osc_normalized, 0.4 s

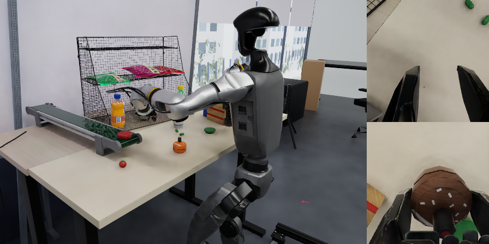R 182 -172 45, -3 1 -100, -48 88 2, 52. L 344 170 104, 35 -61 -71, -87 -49 -1, 35. Camera -401 902 443, 59 -75 -32, -78 -62 1

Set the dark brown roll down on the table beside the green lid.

[-0.010, 0.013, -0.129, 0.011, 0.010, -0.001, 0.75, 0.000, 0.000, 0.000, 0.000, 0.000, 0.000, 0.13]
